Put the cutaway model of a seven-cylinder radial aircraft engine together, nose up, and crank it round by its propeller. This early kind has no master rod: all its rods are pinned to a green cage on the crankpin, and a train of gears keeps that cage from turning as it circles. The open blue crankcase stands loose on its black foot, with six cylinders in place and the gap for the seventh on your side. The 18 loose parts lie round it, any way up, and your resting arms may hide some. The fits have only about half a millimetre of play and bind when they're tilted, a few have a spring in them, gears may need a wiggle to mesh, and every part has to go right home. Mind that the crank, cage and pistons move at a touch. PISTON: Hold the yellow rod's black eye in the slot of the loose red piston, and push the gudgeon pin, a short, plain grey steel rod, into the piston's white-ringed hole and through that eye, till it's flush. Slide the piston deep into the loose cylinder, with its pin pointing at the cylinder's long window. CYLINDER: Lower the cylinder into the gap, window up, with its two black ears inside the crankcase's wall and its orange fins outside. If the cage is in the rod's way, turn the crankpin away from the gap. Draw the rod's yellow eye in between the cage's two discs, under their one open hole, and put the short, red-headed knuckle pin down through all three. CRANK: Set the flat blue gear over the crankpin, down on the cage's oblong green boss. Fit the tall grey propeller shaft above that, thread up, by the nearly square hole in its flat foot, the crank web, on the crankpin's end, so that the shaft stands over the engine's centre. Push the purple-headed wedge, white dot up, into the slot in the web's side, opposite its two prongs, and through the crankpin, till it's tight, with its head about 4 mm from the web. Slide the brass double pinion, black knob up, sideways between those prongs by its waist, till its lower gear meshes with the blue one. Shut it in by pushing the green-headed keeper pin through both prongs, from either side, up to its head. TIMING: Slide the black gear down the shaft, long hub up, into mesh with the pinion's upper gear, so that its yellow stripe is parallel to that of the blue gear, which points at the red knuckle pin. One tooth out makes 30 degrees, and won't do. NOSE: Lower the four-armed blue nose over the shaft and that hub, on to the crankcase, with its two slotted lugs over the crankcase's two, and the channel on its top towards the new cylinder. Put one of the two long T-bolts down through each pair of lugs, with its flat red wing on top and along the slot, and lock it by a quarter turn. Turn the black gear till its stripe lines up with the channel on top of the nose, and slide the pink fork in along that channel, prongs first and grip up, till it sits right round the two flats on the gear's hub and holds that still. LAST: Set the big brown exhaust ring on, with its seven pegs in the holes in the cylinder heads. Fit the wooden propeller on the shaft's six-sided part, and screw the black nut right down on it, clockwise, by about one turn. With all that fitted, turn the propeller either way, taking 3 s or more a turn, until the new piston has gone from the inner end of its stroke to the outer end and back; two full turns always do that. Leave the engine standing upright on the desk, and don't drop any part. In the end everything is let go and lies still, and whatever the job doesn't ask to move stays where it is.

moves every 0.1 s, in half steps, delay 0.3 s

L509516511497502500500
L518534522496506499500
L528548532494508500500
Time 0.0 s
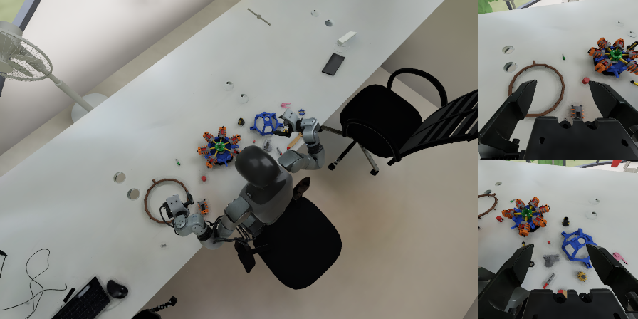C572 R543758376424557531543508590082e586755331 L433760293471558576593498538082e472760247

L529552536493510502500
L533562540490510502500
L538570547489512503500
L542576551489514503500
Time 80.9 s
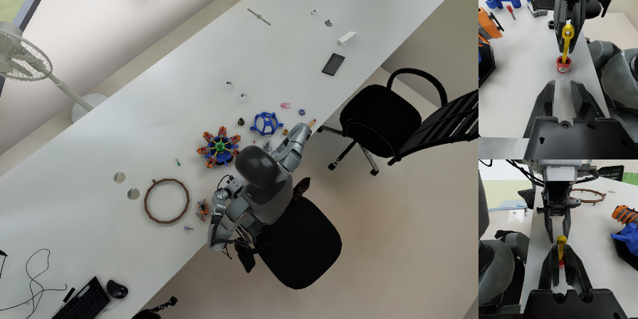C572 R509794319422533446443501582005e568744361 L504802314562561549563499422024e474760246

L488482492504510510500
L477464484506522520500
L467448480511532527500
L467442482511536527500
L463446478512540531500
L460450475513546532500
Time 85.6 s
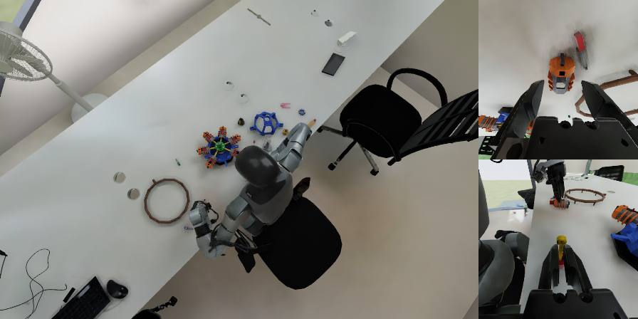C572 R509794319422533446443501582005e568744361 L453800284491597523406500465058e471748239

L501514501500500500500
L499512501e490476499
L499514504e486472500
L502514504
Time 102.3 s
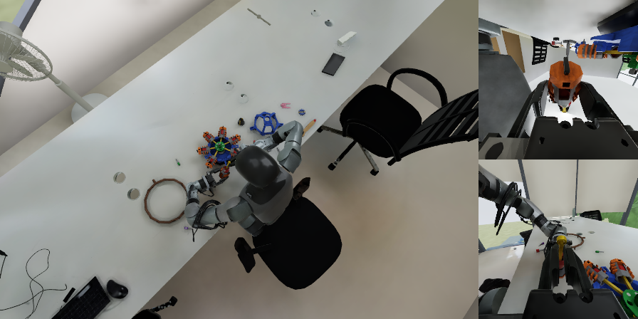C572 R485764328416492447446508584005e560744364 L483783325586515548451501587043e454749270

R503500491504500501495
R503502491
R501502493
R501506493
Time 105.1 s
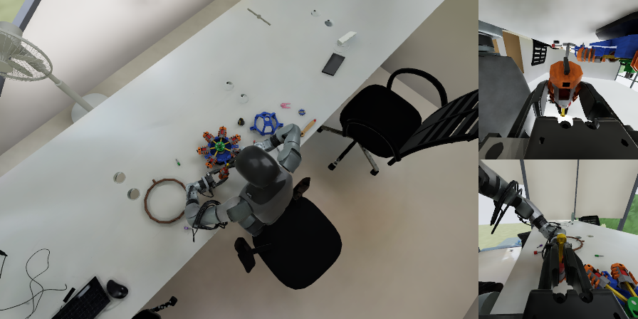C572 R483765326416487447446503584005e558748363 L483784325586517548451503587043e454749270

R504496501 L506488506506502497490
R507490501 L506488506506502497490
R507488501 L503490506
R503492500 L500494503
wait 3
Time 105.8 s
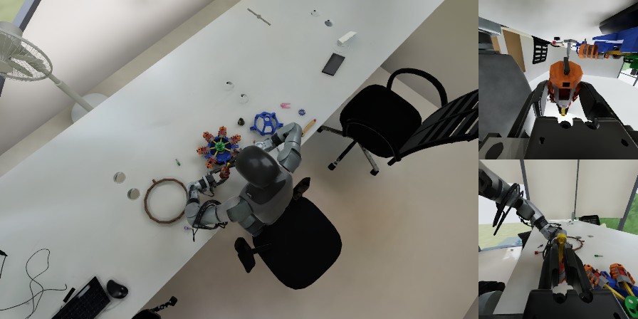C572 R484764327416488447447504584005e559747363 L484783325587514547452501588043e454749270

R503500500499500504495
R504500501496502507495
R507502501496504510495
R507502501496504510495
R507502501497504511495
R508502500497502511495
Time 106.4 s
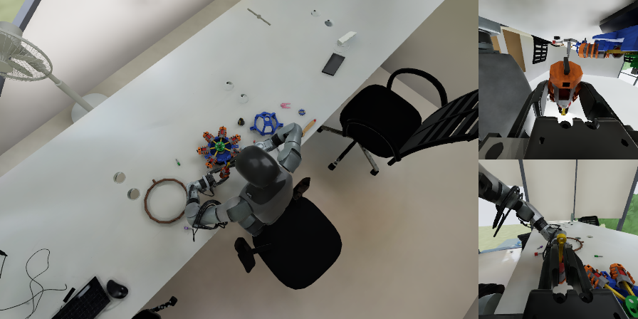C572 R484764327415485449448505585005e559748362 L484783325587514547452501588043e454749270

R506502500499502507495
R504502498
hold
hold
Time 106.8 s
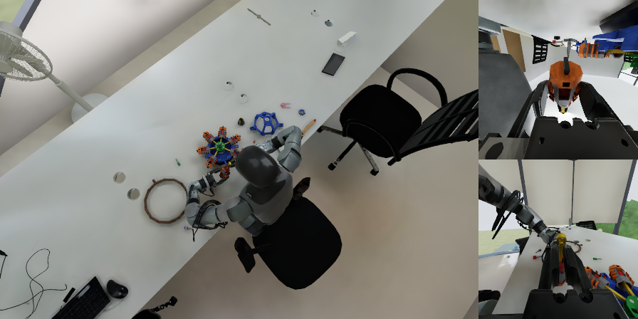C572 R485764327415479451449503586005e560750361 L484783325587514547452501588043e454749270

hold
hold
hold
hold
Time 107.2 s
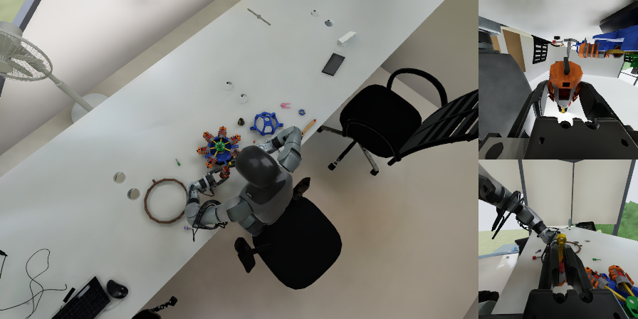C572 R485764327415479451450503586005e560751360 L484783325587514547452501588043e454749270

hold
hold
hold
R503498500
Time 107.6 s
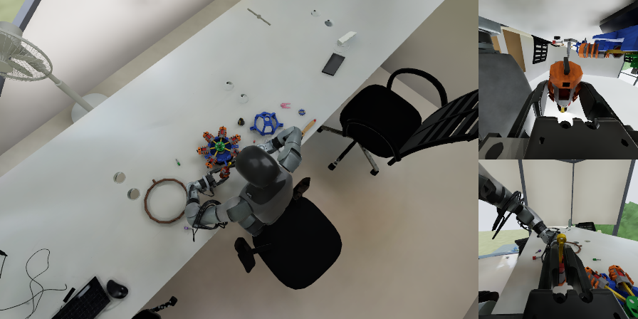C572 R485764327415478451450503586005e560751360 L484783325587514547452501588043e454749270

R503494500501500501496
R504492498
R503494500
R503492503
R503490503501500501495
R503488503
R501490501
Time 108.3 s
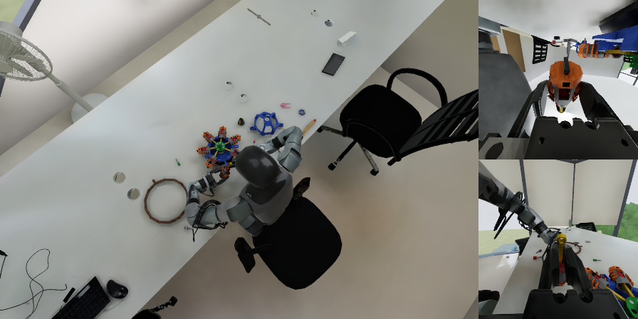C572 R486763327416478451449502586005e560750361 L484783325587514548452501588043e454749270

R500492503
R499494501
R497494503
R497494503
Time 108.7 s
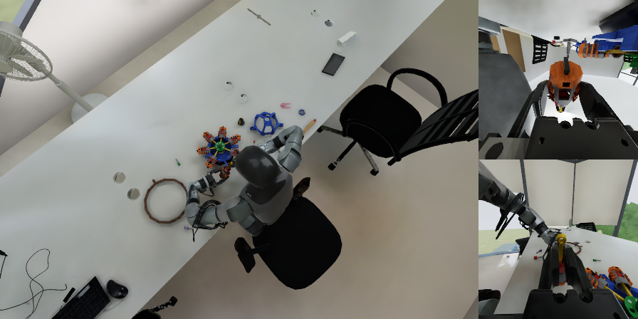C572 R487762327416479450449502586005e561750361 L484783325587514548452501588043e454749270

R497494503
R497494503
R499496501
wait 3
R497498500500498500495
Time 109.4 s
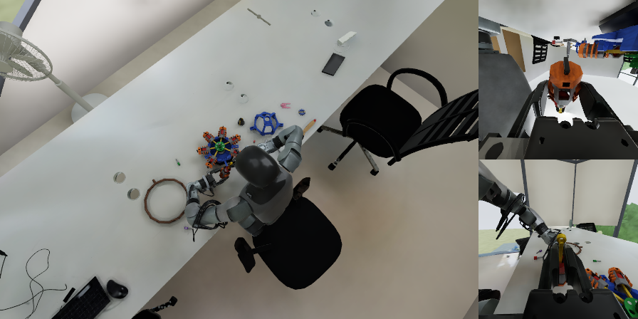C572 R487762327416478450449501586005e561749361 L484783325587514548452501588044e454749270

R496498499
R497502497
R496506499500498497495
R496508499
R497510500
R497510500
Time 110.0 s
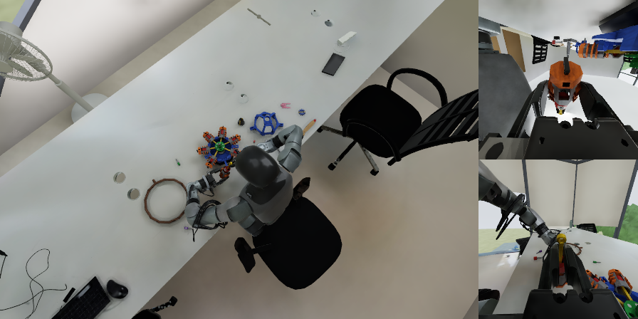C572 R486761326417478449448500585005e560749361 L484783325587514548452501588044e454749270

R497510500
R497510500
R499508501
R499510501
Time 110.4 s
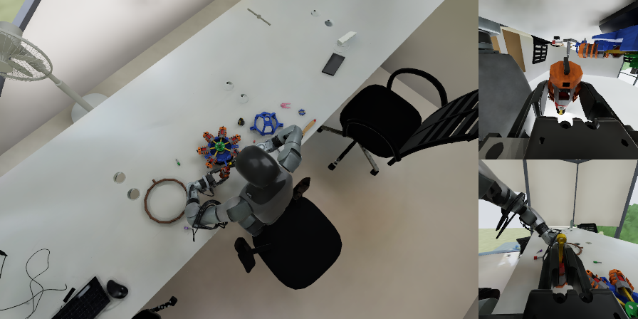C572 R486762326417479448447500585005e560750361 L484783325587514548452501588044e454749270

R496512502
R496514499
R500500500500500500495
R500500500
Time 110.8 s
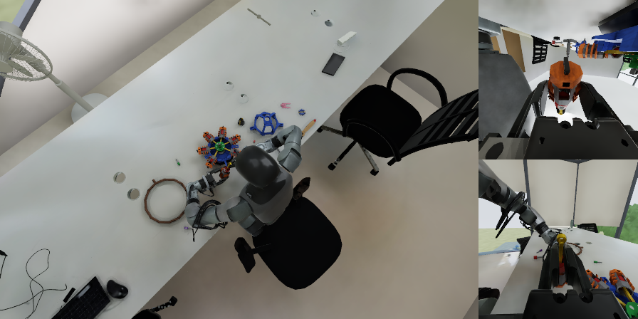C572 R485762326417478448447500585005e559750361 L483783325587515548451501587044e454749270

L504498501
hold
hold
hold
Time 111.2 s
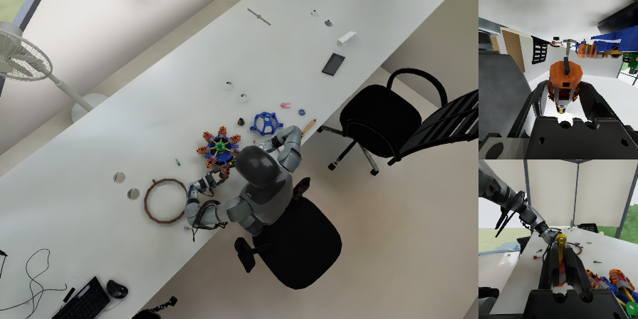C572 R485763326417478448447499585005e559750361 L483783325586515548451501587044e454749270

hold
R500500500
R500502500
R500504500
R497504500
R499506499
R500500500
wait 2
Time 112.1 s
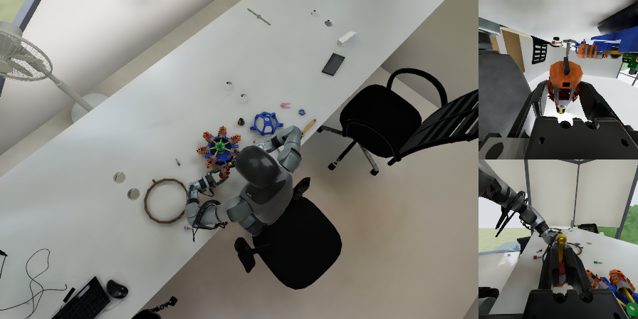C572 R485763326418478448447499585005e559751361 L483783325586515548451501587044e454749270

hold
hold
hold
R501502501
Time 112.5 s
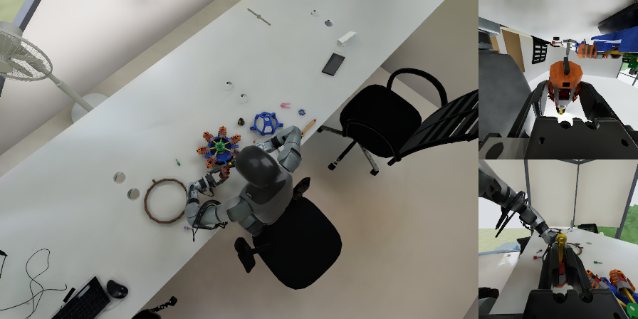C572 R485763326418478448447499585005e559751361 L484783325586515548451501587044e454749270

R503504503
R503504503
R503506503
R502508504
R500508503
R500508503
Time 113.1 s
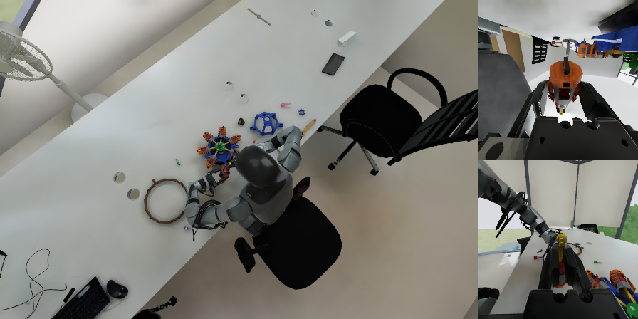C572 R485763326418478448446499584005e559751361 L484783326587514548451501587044e454749270

R499506504
R499506504
R499506504
R499506504
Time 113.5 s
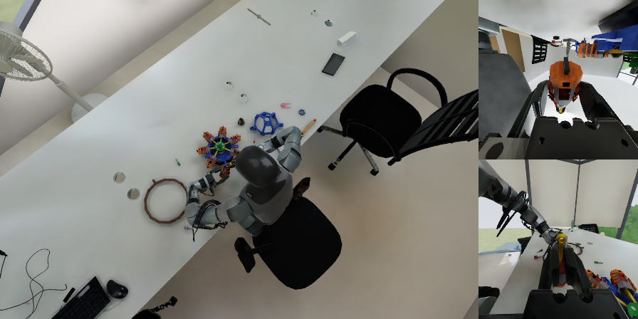C572 R486763326418478447446499584005e559751361 L484783326587514548451501587044e454749270

R500504503
R500504503
R500504503
hold
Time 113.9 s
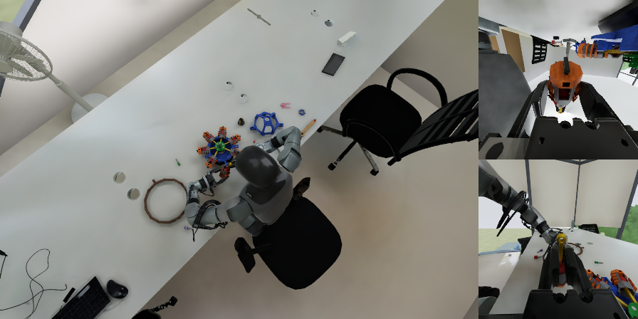C572 R486764326418478447446499584005e559751361 L484783326586514548451501587044e454749270

hold
hold
R503502497
R503504497
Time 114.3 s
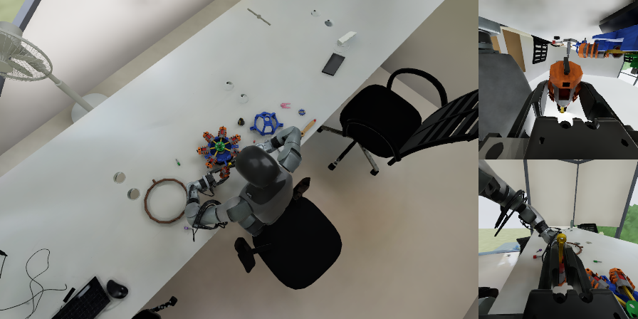C572 R485764327417478448447500585005e559751360 L484783325587514547452501588044e454749270

R501506496
R498508496
R498510496
R498510496
R498510496
R498510496
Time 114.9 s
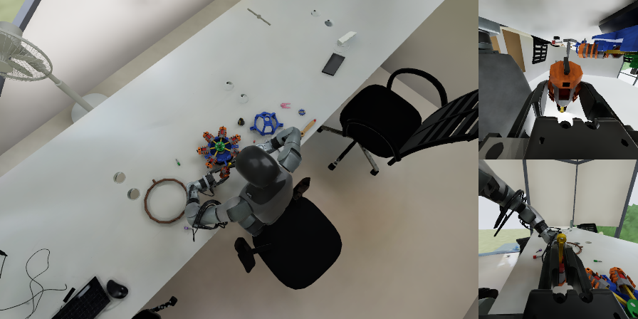C572 R485765327417478449447500585005e559752360 L484783326587514548452501588044e454749270

R498510496
R498510496
R497510497
R497510497
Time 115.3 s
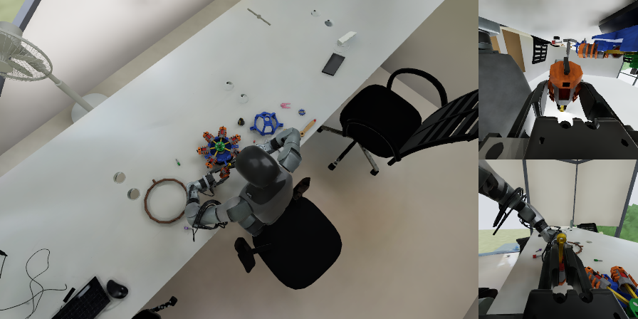C572 R485766326417477449447500585005e558753359 L484783326587514548452501588044e454749270

R497510497
R497510497
R497510497
R497510497
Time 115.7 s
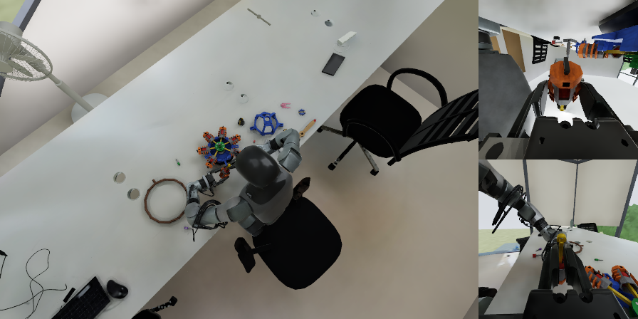C572 R484767326417478449447500585005e557754359 L484783326587514548452501588044e454749270

R497510497
R497510497
R497510497
R497510497
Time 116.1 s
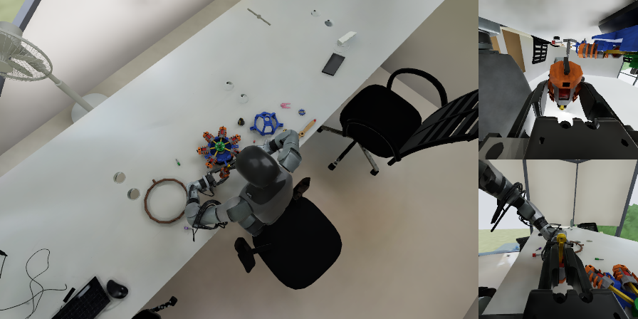C572 R484769326417478449447500585005e557755358 L484783326587514548452501588044e454749270

R497510497
R497510497
R497510497
R497510497
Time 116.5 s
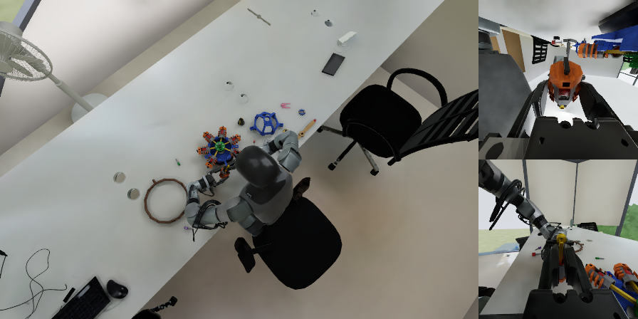C572 R483770325417478449448500585005e556757357 L484783326587514548452501587044e454749270

R499508499
R499504499
hold
hold
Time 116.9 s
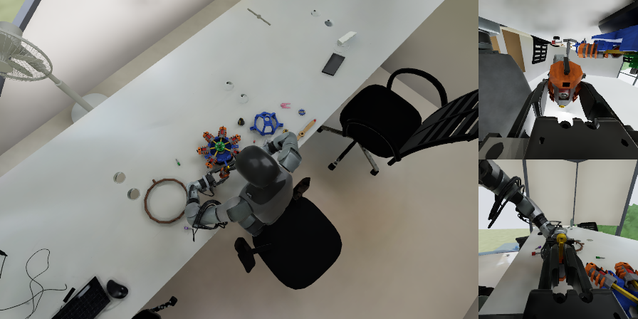C572 R483772325417478449447500585005e555757357 L484783326587514548452501587044e454749270

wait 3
R501502499501500501514
R501502499501500501505
hold
R499494499
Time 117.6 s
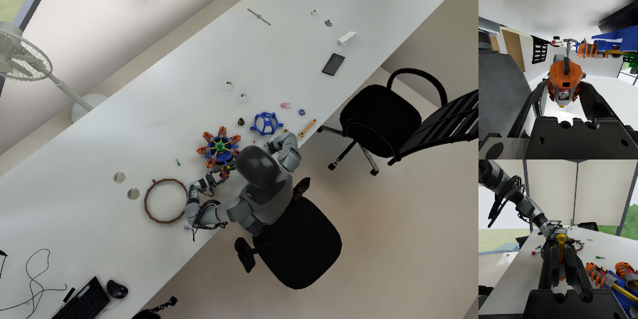C572 R483772325417478449447500585007e555758356 L484783326587514548452501587044e454749270

R499494499
R500494500
R500496500
R500498500500500500504
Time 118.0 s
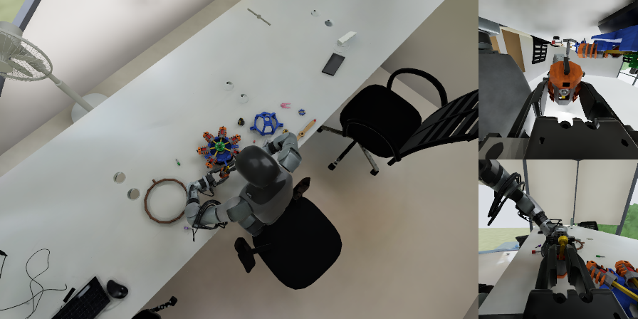C572 R483773325417479448447500585010e555758356 L484783326587514548451501587044e454749270

hold
hold
hold
hold
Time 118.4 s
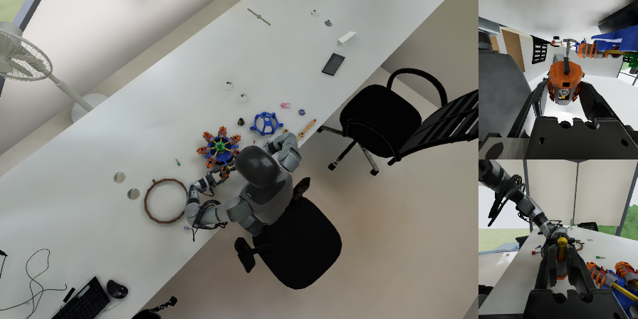C572 R483772325417478449447499585012e555758356 L484783326587514548451501587044e454749270

hold
R507502504
R512504508
R517504511
R517506511
R517508514
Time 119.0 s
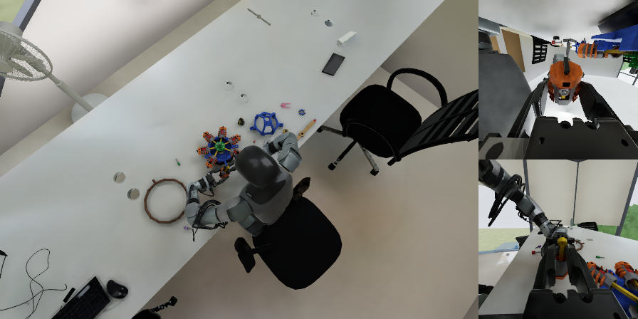C572 R483772325417478448447499585013e556758356 L484783326587514548451501587044e454749270

R516506512
R514506511
R512506508
R512508508
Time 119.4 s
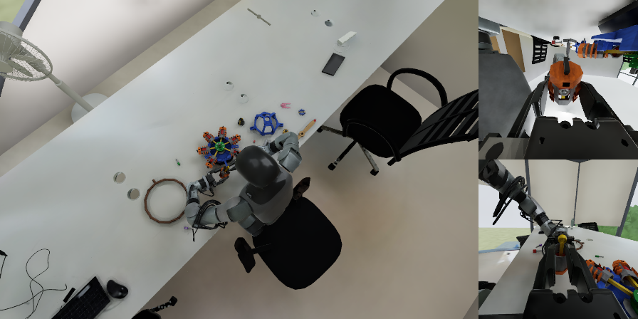C572 R486772327418478448447498584013e557757357 L484783326587514548451501587044e454749270

R510508510
R510508510
R510506510
R512506508
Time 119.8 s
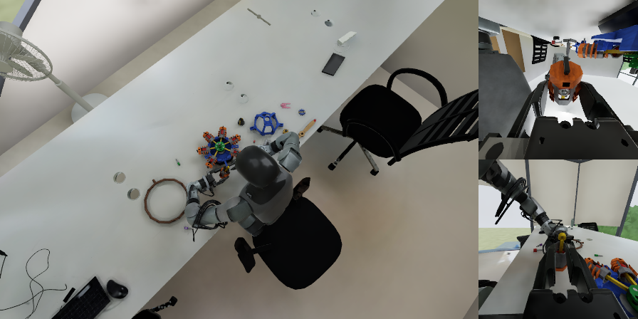C572 R487773328418478447446498584013e558757357 L484783326587514548451501587044e454749270

R512506508
R512508508
R512508508
R512508508
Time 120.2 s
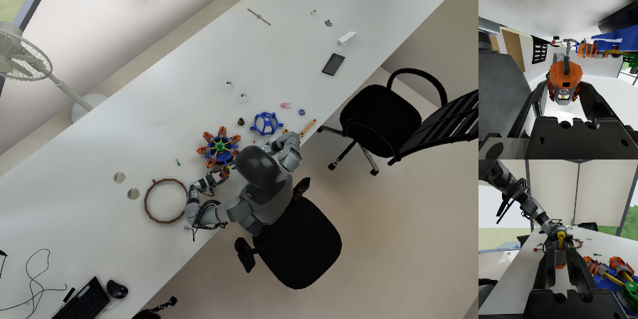C572 R489773328418478447446498584013e558757357 L484783326587514548451501587044e454749270

R510506510
R510506510
R510506510
R509506505
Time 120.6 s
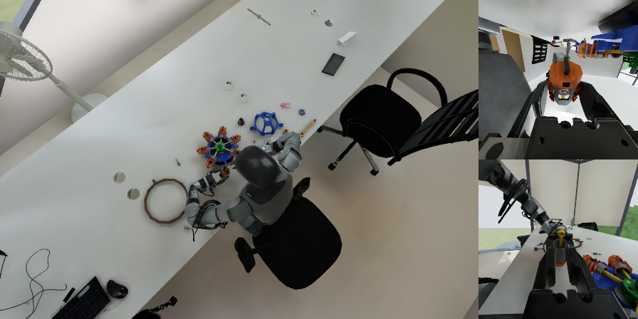C572 R490773329418478447446498584013e559757356 L484783326587514548451501587044e454749270

R506506506
R504506504
R504506504
R503506503
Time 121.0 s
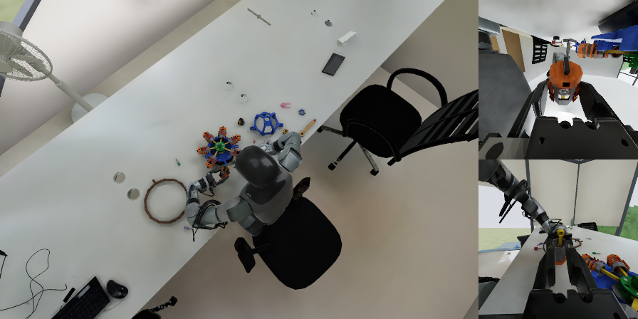C572 R491773330418478448446498584013e559756356 L484783326587514548451501587044e454749270

R503504503
R501504501
hold
hold
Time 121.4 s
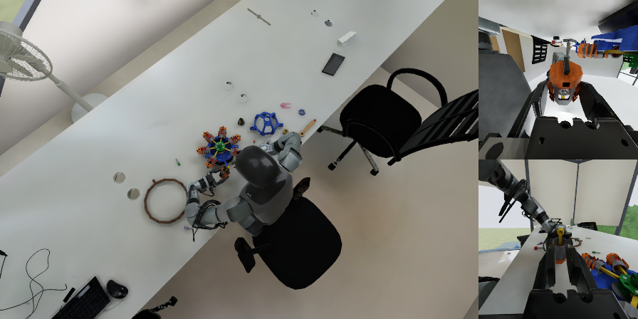C572 R491774330417478448447499585013e560757356 L484783326587514548451501587044e454749270

hold
hold
R507488515511496494500
R515474534524494490500
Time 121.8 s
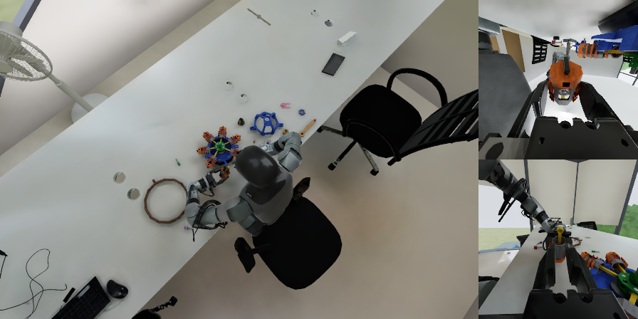C572 R491774331417478448447499585013e561754358 L484783326587514548451501587044e454749270

R522466549535492484500
R522464549538492484500
R531468563545492476500 Le493488513
R536472576550492473500 Le492486517
R545486601554498469500 L497502506489488503490
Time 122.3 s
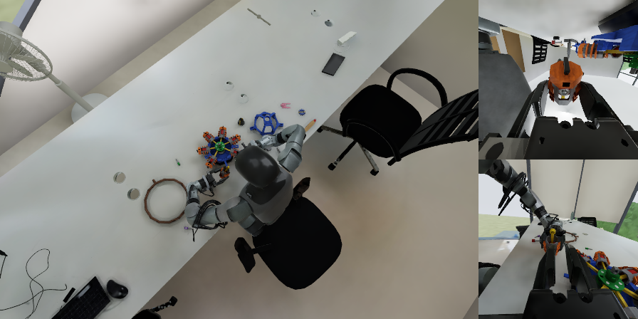C572 R495770340417495444445488582013e564743362 L484783326587514548451501587044e454749270

R552496616557502466500 L497508509478478506490
R555508619553506468500 L500506511471474511490
R552512613547510471500 L506508511468472511490
R548514598539512476500 L505508513466468512490
